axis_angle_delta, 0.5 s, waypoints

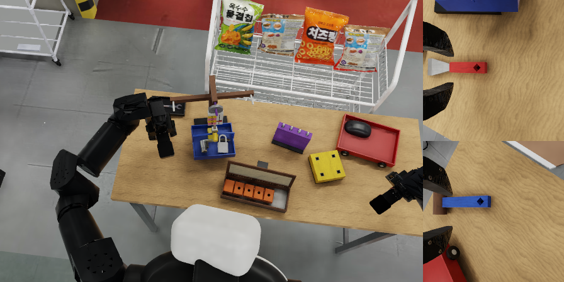R 417 -619 67, 25 -29 -92, 77 64 1, 51. L 533 221 64, 13 4 -99, -31 95 0, 47. Camera -8 16 1328, 39 2 -92, 9 -100 2

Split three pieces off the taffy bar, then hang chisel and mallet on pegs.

right position: -0.5 -2.4 -0.5; rotation: -0.35 -0.24 -0.91 1.8; gripper: 5.0
left position: 0.0 0.0 0.0; gripper: 4.8
